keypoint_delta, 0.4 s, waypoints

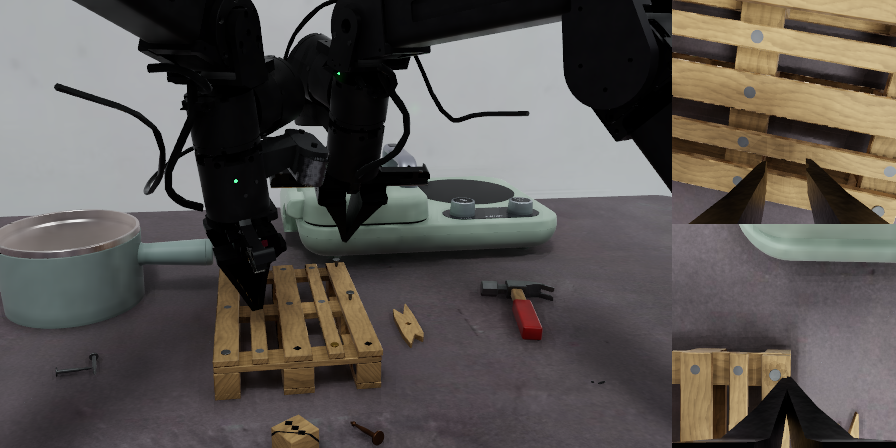R 10 233 702, -8 94 34, 99 2 17, 0. L -81 248 567, 9 99 14, 31 11 -94, 23. Camera 315, 0 30 95, 100 0 0

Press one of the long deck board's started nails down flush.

R486517507508502500509501498 L482499497515497513495502493
